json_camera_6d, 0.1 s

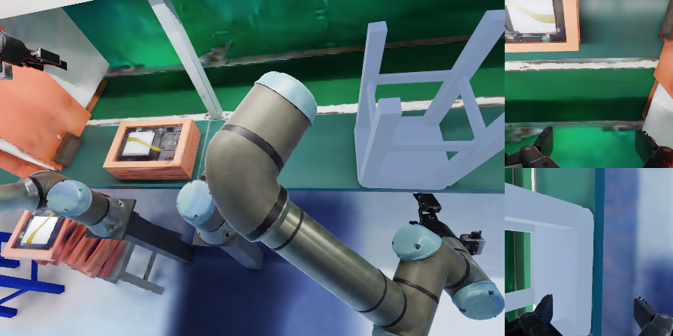R 462 115 753, 19 -40 90, 8 92 39, 87. L -646 -329 866, 21 0 98, -98 -2 21, 88. Camera 1612, -19 -48 -86
{"right": {"position": [0.462, 0.115, 0.753], "rotation": [0.978, -0.001, -0.207, 0.083, 0.919, 0.387], "gripper": 0.087}, "left": {"position": [-0.646, -0.329, 0.866], "rotation": [-0.019, 1.000, 0.009, -0.977, -0.021, 0.211], "gripper": 0.088}}

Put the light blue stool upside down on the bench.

{"done": true}
